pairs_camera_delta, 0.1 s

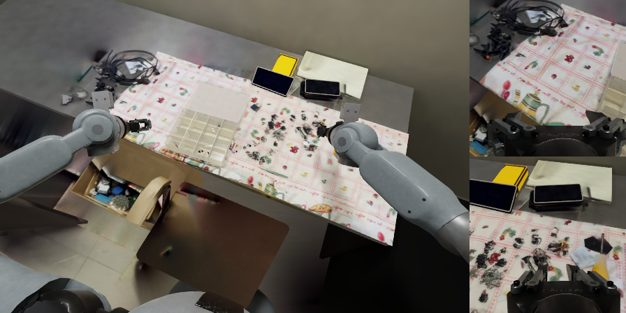R 316 -95 909, 10 -20 98, 99 16 -7, 31. L -342 -101 877, -9 -14 99, 99 -14 7, 101. Camera 879, 0 -45 -89

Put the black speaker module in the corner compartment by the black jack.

R: position x=-13 y=-19 z=+26 rotation rx=-1.2 ry=+0.4 rz=+1.0 grip=-1 | L: position x=+0 y=+0 z=+0 rotation rx=+0.0 ry=+0.0 rz=+0.0 grip=+1
